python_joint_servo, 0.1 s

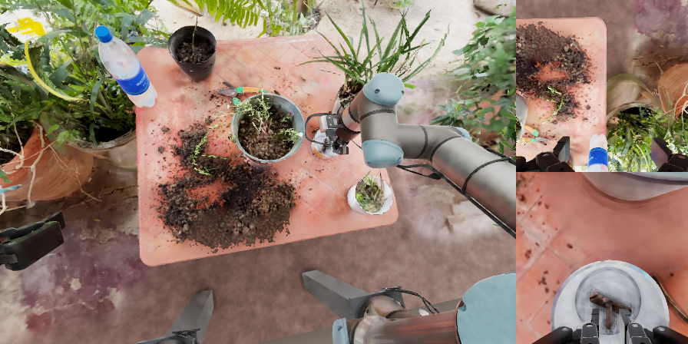R joints 80 -69 111 -132 -90 85, 558 -270 38, -1 0 -100, 100 -8 -1, 24. L joints 71 -125 112 -102 -81 -15, 376 360 413, 45 1 -89, 3 100 2, 87. Camera 315 77 773, 24 -12 -96, -16 -98 8
right.servo_j([1.389, -1.197, 1.934, -2.300, -1.570, 1.475])
right.gripper.move(0.024)
left.servo_j([1.242, -2.186, 1.958, -1.781, -1.421, -0.261])
left.gripper.move(0.087)

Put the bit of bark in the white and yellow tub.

right.servo_j([1.388, -1.226, 1.917, -2.256, -1.569, 1.473])
